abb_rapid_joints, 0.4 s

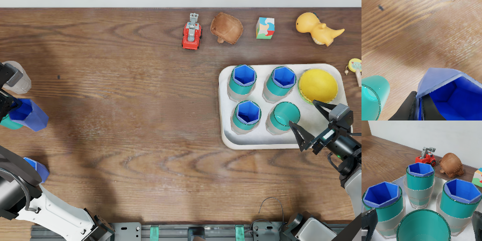R joints -37 75 25 11 -74 -37, 295 -274 181, 76 63 -17, 64 -77 -1, 87. L joints 42 114 106 -81 24 75, 325 464 185, 30 -28 -91, -54 -84 8, 6. Camera 35 51 906, 32 -1 -95, -1 -100 1
T_ROB_R: MoveAbsJ [-37.1,74.9,24.6,11.5,-74.3,-36.7], vmax, fine, tool0;
T_ROB_R: g_MoveTo 86.9;
T_ROB_L: MoveAbsJ [42.4,114.2,105.7,-80.5,24.4,75.4], vmax, fine, tool0;
T_ROB_L: g_MoveTo 5.8;

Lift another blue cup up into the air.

T_ROB_R: g_MoveTo 87.1;
T_ROB_L: MoveAbsJ [42.9,112.6,107.1,-80.9,24.4,75.9], vmax, fine, tool0;
T_ROB_L: g_MoveTo 0.0;
